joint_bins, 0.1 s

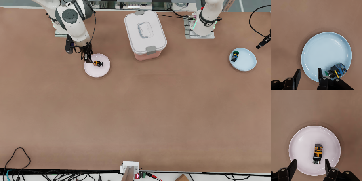R joints 14 -8 25 -153 6 146 122, 328 -267 137, 0 0 -100, -100 -4 0, 63. L joints 37 -6 24 -154 -10 144 29, 215 854 126, 9 -12 -99, 63 -76 15, 40. Camera 869 26 1056, -33 0 -94, -1 100 0

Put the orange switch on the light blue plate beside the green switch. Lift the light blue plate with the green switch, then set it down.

128 131 128 128 126 130 130 178 129 131 128 129 125 129 132 115
